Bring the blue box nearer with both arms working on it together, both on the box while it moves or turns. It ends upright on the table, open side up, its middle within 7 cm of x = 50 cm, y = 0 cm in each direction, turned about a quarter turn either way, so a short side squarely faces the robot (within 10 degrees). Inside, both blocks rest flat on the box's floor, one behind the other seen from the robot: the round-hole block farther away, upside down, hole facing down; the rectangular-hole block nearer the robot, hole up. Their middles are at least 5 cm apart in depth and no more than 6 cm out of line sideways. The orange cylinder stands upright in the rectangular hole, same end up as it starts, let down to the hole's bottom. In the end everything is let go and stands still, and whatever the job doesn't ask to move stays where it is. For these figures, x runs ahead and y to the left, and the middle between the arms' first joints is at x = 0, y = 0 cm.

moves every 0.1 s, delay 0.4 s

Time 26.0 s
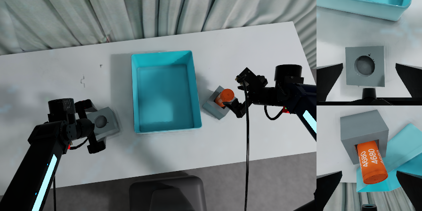C574 R566676310446579531431479431096 L450681288525593528532520407096

R497507499500496502500 L496504504503501498500
R498506499501497502500 L497504504503501498500
R498506499501497502500 L497504504503500498500
R498505499500498503500 L497502504503501499500
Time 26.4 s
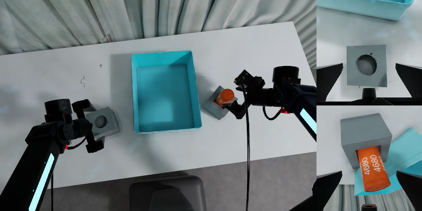C574 R566680310444578529434479428096 L448683288528591530532520407096

R498503497499498503500 L499501504
R497500498 L500500503
R497499498 L500499503
R497499498 L500499503
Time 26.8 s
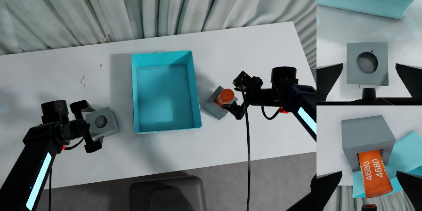C574 R566682310443578527436480426096 L447684289530590531533520408096

R497500498 L500500503
R498500498 L500500502
hold
hold
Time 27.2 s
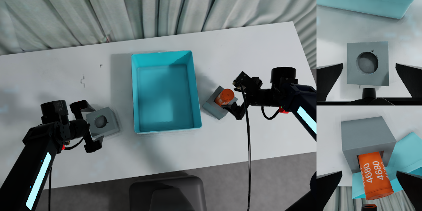C574 R566682310442577527437479425096 L447684289531590531533521408096

hold
hold
R500505500 L499504500
R501511500 L499509500
